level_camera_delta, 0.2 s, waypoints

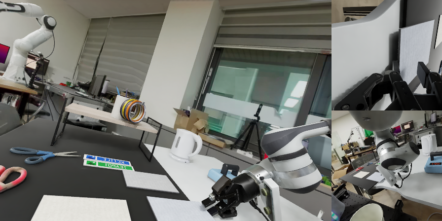R 205 238 479, -77 56 -30, -52 -83 -20, 33. Camera 264, 0 0 100, 95 -30 0

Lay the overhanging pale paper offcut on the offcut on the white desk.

R501495495501499499475
